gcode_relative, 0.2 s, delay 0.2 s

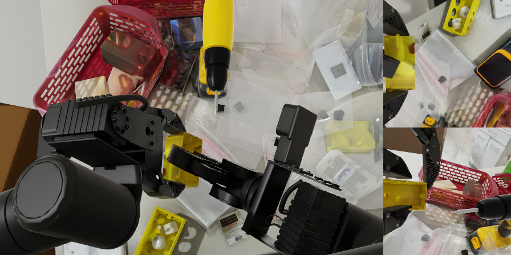R 304 60 181, 53 55 -64, -14 -69 -71, 44. L 304 75 177, 0 -40 -92, 99 -13 6, 83. Camera 147 73 846, 30 -4 -95, -12 -99 0

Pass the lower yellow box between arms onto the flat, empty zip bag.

T1 G91 G1 X-0.2 Y0.3 Z0.0 A0.0 B0.0 C0.1 S28.2
T2 G91 G1 X-0.1 Y0.1 Z1.1 A0.0 B0.0 C0.0 S101.9
